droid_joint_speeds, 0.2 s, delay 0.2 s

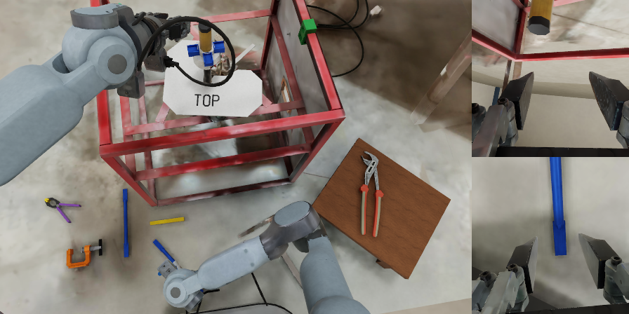R joints -18 83 -83 96 122 -20 72, 141 84 77, 0 1 -100, 61 -79 -1, 41. L joints -65 -61 84 -85 34 -28 33, 691 -2 736, 73 -36 -58, 36 92 -12, 52. Camera 170 -26 1297, 32 -9 -94, -14 -99 5

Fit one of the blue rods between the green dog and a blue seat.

[-0.02, 0.02, -0.01, -0.08, -0.04, -0.02, -0.06, 0.60, 0.00, 0.00, 0.00, 0.00, 0.00, 0.00, 0.00, 0.49]
